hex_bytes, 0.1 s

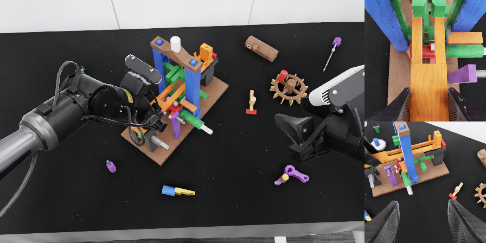R 166 409 228, -44 61 66, 84 2 54, 48. L -80 576 331, 32 87 38, 78 -1 -63, 36. Camera 704, -2 88 47, 100 2 0

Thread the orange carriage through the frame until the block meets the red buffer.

800800800800800800863800800800800800800FFF
